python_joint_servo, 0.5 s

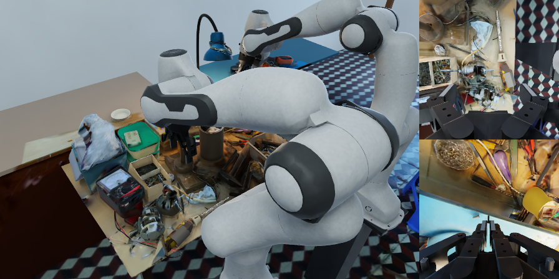R joints 1 17 5 -105 4 132 116, 668 -225 252, 17 10 -98, -37 93 3, 4. L joints -1 -41 1 -155 0 113 44, 327 298 304, 1 -1 -100, -100 0 -1, 85. Camera -318 644 931, 64 -45 -62, -57 -82 0
right.servo_j([0.010, 0.293, 0.089, -1.834, 0.070, 2.306, 2.027])
right.gripper.move(0.004)
left.servo_j([-0.016, -0.722, 0.013, -2.698, 0.004, 1.979, 0.776])
left.gripper.move(0.085)

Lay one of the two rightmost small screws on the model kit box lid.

right.servo_j([0.011, 0.230, 0.117, -1.934, 0.088, 2.388, 2.003])
right.gripper.move(0.000)
